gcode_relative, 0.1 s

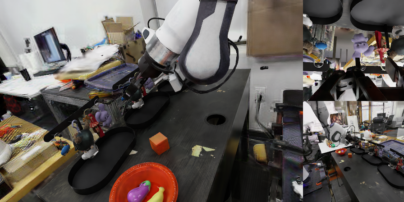R 631 139 210, 74 15 -66, -21 98 -1, 46. Camera 243 539 449, 54 -70 -46, -84 -50 -22

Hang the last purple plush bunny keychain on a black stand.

G91 G1 X-2.6 Y-0.6 Z0.6 A0.0 B0.0 C0.0 S45.4
